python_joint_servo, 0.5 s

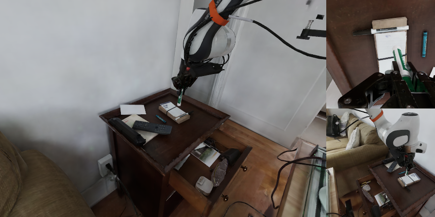R joints -5 26 -3 -123 1 160 4, 611 -94 406, 18 -4 -98, 23 97 0, 18. Camera 217 459 732, 57 -63 -53, -71 -70 8
arm.servo_j([-0.095, 0.458, -0.052, -2.138, 0.026, 2.796, 0.062])
arm.gripper.move(0.018)

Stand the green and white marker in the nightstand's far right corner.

arm.servo_j([-0.218, 0.829, -0.045, -1.500, 0.059, 2.512, -0.031])
arm.gripper.move(0.000)
